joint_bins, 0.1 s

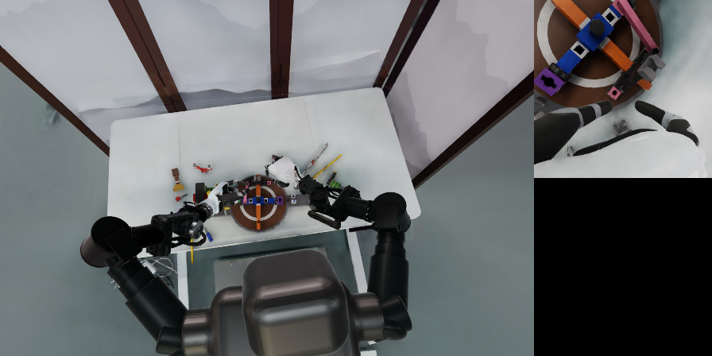R joints 73 -15 -12 73 -77 -17 -17, 479 -13 103, 2 40 -92, 76 59 27, 22, tips -30 132 183, -35 170 191, -34 130 137, -57 133 135, -75 133 133. L joints -100 39 39 -110 -44 16 -19, 409 70 220, 25 -97 6, 83 18 -52, 25, tips 47 129 181, 54 170 189, 48 129 136, 70 130 131, 89 132 128. Camera 40 19 1244, 36 -2 -93, -8 -100 -2

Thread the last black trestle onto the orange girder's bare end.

129 129 125 126 124 129 129 91 128 128 128 128 128 128 128 128 128 128 128 128 128 128 128 128 128 128 128 128 128 128 75 128 128 128 128 128 128 128 128 128 128 128 128 128 128 128
